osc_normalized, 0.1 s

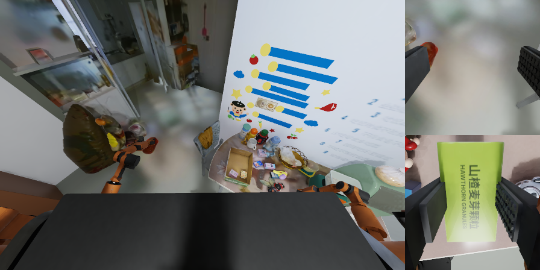R 209 -725 112, 0 0 -100, -66 -75 -1, 37. L 562 398 362, 76 1 -65, 0 -100 -2, 73. Base. Camera 58 -1 1059, 62 -1 -78, -1 -100 0

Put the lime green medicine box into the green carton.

[0.062, 0.065, 0.108, 0.004, -0.006, 0.000, 0.15, 0.000, 0.000, 0.000, 0.000, 0.000, 0.000, -1.00, 0.000, 0.000, 0.000]
